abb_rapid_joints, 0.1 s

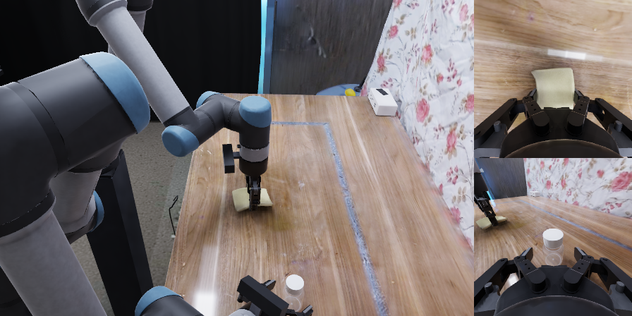R joints -218 -57 131 -168 -25 -86, 570 -242 44, 58 70 -42, 77 -64 0, 85. L joints -213 -70 119 -139 -90 140, 493 83 20, -1 0 -100, -11 99 0, 69. Camera 469 -711 772, -2 79 -61, 100 2 0
T_ROB_R: MoveAbsJ [-218.1,-56.6,131.2,-167.8,-25.1,-86.2], vmax, fine, tool0;
T_ROB_R: g_MoveTo 84.9;
T_ROB_L: MoveAbsJ [-213.4,-69.7,118.6,-138.5,-90.3,140.0], vmax, fine, tool0;
T_ROB_L: g_MoveTo 68.9;

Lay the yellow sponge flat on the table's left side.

T_ROB_R: MoveAbsJ [-221.8,-65.5,132.7,-152.7,-25.1,-94.8], vmax, fine, tool0;
T_ROB_R: g_MoveTo 85.0;
T_ROB_L: MoveAbsJ [-213.4,-73.3,117.4,-133.9,-90.3,140.0], vmax, fine, tool0;
T_ROB_L: g_MoveTo 29.2;
